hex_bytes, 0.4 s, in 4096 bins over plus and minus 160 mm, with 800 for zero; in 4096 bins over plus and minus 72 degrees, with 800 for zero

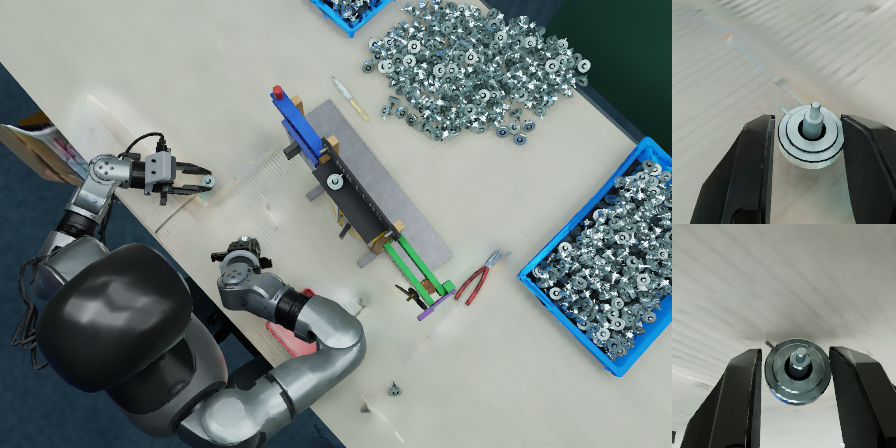R -168 996 128, -8 85 53, -99 -1 -14, 24. L -243 986 242, 91 41 0, 0 1 -100, 24. Camera 1013, 0 99 16, 100 0 0

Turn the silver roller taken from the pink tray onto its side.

7F87FC8088047F5803886800800800800800800FFF
